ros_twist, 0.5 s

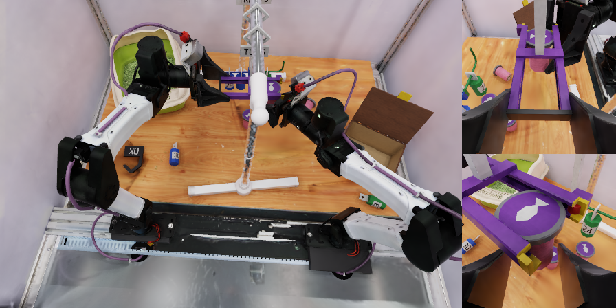R 312 -61 279, 72 69 -4, 69 -73 -1, 50. L 308 63 332, 4 -100 0, -100 -4 1, 64. Camera -193 27 921, 46 2 -89, 6 -100 1

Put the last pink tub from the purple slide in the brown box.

right_twist: {linear: {x: 0.001, y: -0.001, z: -0.001}, angular: {x: 0.00, y: 0.00, z: 0.00}}
right_gripper: {position: 0.049}
left_twist: {linear: {x: 0.000, y: 0.000, z: 0.000}, angular: {x: 0.00, y: 0.00, z: 0.00}}
left_gripper: {position: 0.048}
